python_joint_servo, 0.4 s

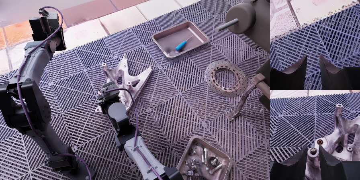R joints 59 117 73 39 -2 5, 299 267 166, 49 87 -8, 87 -49 -9, 21. L joints 40 108 92 -16 3 5, 418 593 196, 68 51 -53, 58 -82 -5, 23. Camera 76 -23 804, 43 25 -87, 50 -86 0
right.servo_j([1.037, 2.037, 1.268, 0.685, -0.029, 0.088])
right.gripper.move(0.021)
left.servo_j([0.699, 1.879, 1.600, -0.273, 0.045, 0.083])
left.gripper.move(0.023)

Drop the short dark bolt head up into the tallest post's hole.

right.servo_j([0.967, 1.894, 1.349, 0.556, -0.033, 0.075])
